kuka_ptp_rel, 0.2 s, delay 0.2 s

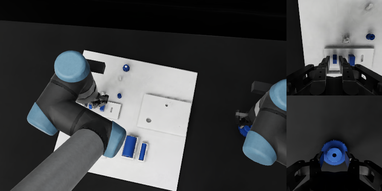R joints -205 -68 116 -137 -90 -18, 530 -349 35, 0 0 -100, -13 -99 0, 45. L joints -204 -66 110 -135 -90 -16, 563 145 42, 1 0 -100, -13 -99 0, 21. Camera 248 -43 1069, 32 2 -95, 8 -100 0

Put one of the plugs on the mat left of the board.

R: PTP_REL {A1 5.26, A2 1.38, A3 -2.46, A4 0.95, A5 0.15, A6 5.30}
R: GRIP(30.6)
L: PTP_REL {A1 0.00, A2 -0.08, A3 -0.24, A4 0.36, A5 0.01, A6 -0.39}
L: GRIP(0.0)
